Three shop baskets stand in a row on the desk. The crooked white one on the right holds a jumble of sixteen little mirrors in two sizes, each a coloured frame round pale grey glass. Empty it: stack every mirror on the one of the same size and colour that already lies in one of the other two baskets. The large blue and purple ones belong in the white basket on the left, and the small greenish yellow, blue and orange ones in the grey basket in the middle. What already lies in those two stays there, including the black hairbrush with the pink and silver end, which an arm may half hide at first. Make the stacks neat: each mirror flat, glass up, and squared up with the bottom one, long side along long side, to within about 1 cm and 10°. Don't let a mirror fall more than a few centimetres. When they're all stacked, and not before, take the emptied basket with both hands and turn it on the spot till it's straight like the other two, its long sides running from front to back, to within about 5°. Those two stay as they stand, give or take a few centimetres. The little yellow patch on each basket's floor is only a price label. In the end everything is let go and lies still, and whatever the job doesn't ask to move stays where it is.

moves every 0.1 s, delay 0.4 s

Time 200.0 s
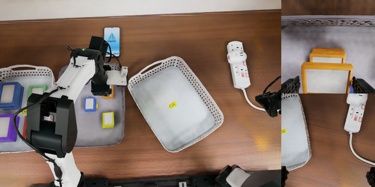C569 R598663310476582552596512527088 L467710338512599505503505400057

hold
L499509501498499501490
L498517501496499501490
L498523501494499501490
L497529500493499502490
L499529500493499502490
L499525500494499501490
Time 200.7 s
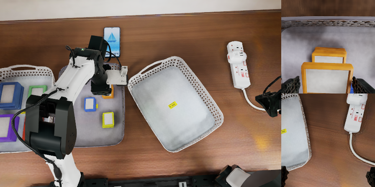C569 R598663310476582552596512527088 L467710338513599507503507400057

L499518501495499501490
L500515501496500501490
L500513501497500501490
L500511501
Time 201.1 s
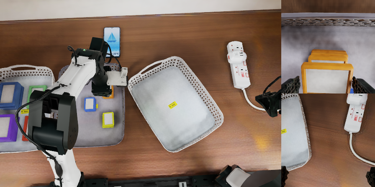C569 R598663310476582552596512527088 L467714338512599503503503400057

L500511501
L500511501497500501490
L500509502
L500504503
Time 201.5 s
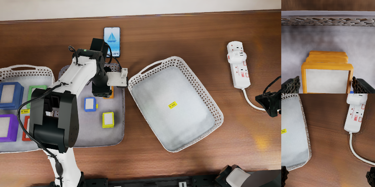C569 R598663310476582552596512527088 L467716338512599502503502400057

L501481506505500499517
L502463506508500498517
L508452499507493498515
L514443494507487497500
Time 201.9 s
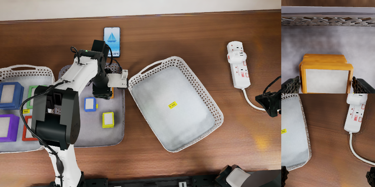C569 R598663310476582552596512527088 L467719337511599499503498400057

L522448488504472496481
L530458481501461495481
L532467477498451494490
L530473474496445493500
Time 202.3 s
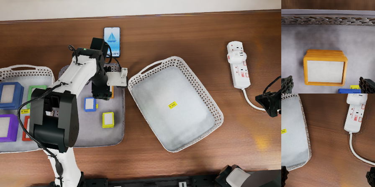C569 R598663310476582552596512527088 L467713337512599501506500400073

R490505507499499499466 L526479470494442492500
R481509514497498498466 L525485468493441491500
R464520525491496496485 L525487468493440491500
R453528531486496494500 L525487469494440490500
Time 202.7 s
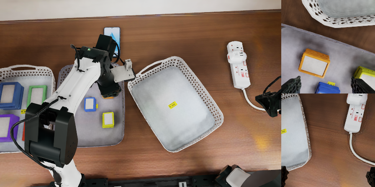C569 R598663310476582552596512527088 L475701332513599507540501408054

R448537534480495491500 L526488470494439489500
R451546534476496489500 L525490470494439489500
R458553535475496488500 L525492469493441488500
R464548538479496486500 L524494468493442488500
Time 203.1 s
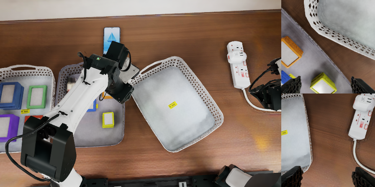C569 R589665317475584548593508535054 L484697324516598510582493443054

R472545534485496487500 L523497469494447488500
R478544529488496489500 L522500471494451489500
R488539520492498491500 L515515477493462495500
R493535516495498493500 L509528482493472500500
